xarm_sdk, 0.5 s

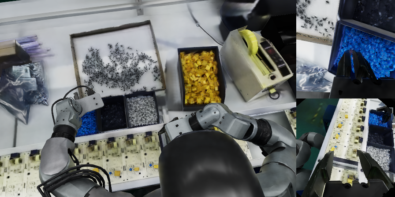R 170 16 180, -18 72 -67, 97 25 0, 49. L 343 285 52, 28 -1 -96, -92 -28 -26, 6. Camera 64 81 798, 37 -5 -93, -13 -99 0
right.set_servo_cartesian([170.1, 16.5, 180.4, 179.8, -48.2, 104.4])
right.set_gripper_position(509)
left.set_servo_cartesian([342.8, 285.1, 52.4, -164.6, -4.9, -74.3])
left.set_gripper_position(67)

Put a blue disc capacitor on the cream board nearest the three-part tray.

right.set_servo_cartesian([170.1, 16.5, 180.5, 179.7, -48.2, 104.4])
right.set_gripper_position(517)
left.set_servo_cartesian([283.8, 280.4, 99.0, -171.3, -21.4, -67.4])
left.set_gripper_position(12)
